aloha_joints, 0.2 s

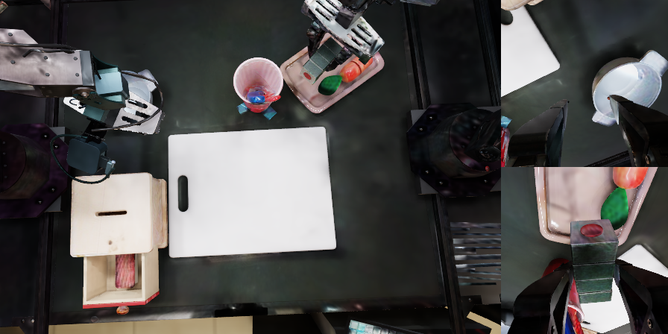R joints -37 -1 26 11 61 92, 179 -175 114, -11 14 -98, -71 -70 -2, 36. L joints 9 -8 31 7 71 119, 69 192 128, 6 7 -100, 37 93 8, 41. Camera -134 -23 712, 17 0 -99, -5 -100 -1
[0.153, -0.134, 0.538, 0.116, 1.240, 2.069, 0.67, -0.651, -0.015, 0.456, 0.195, 1.063, 1.614, 0.59]

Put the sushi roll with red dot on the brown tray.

[0.255, -0.064, 0.539, 0.127, 1.201, 2.199, 0.66, -0.723, 0.098, 0.456, 0.203, 0.984, 1.661, 0.49]
